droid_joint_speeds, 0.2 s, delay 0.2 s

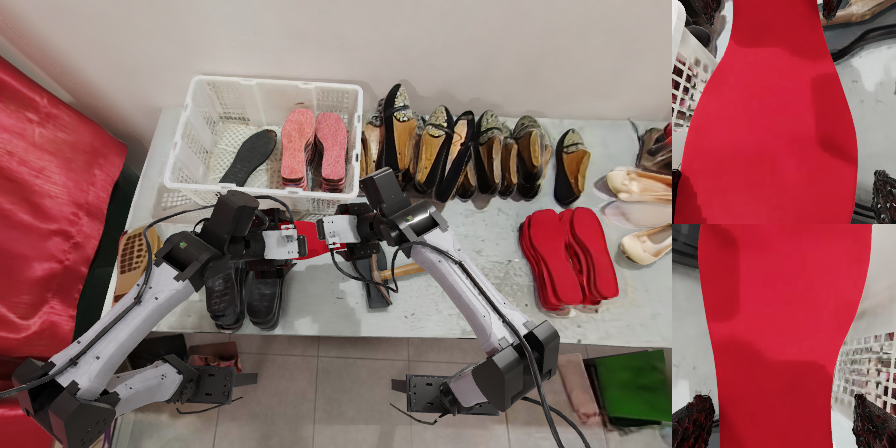R joints 32 98 88 -52 -25 -68, 315 -29 190, 14 58 -80, 94 18 30, 71. L joints -30 80 69 -42 18 51, 289 77 199, 33 -56 -76, -94 -13 -32, 91. Camera 39 -24 916, 38 0 -92, 4 -100 1

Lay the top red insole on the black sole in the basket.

[0.00, 0.00, 0.00, 0.00, 0.00, -0.01, 0.30, 0.01, -0.01, -0.01, 0.02, 0.01, -0.02, 0.16]
